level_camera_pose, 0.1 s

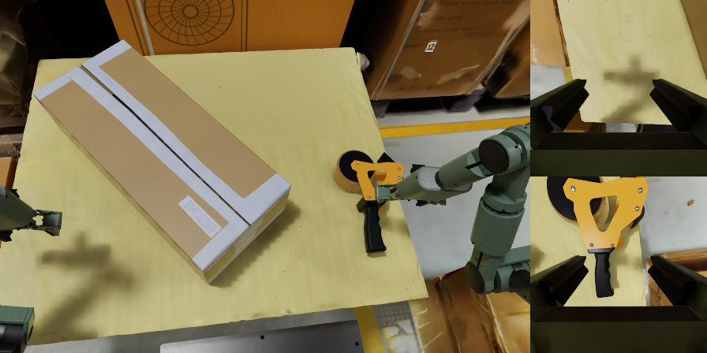R 356 742 318, 0 98 20, 100 1 -5, 75. L -421 735 220, -1 100 3, 99 1 15, 75. Camera 860, 6 89 44, 100 -7 0
R589686330500598520600501495075 L395684305499600503599501515075

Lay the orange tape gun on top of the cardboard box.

R581686330501598518600500492075
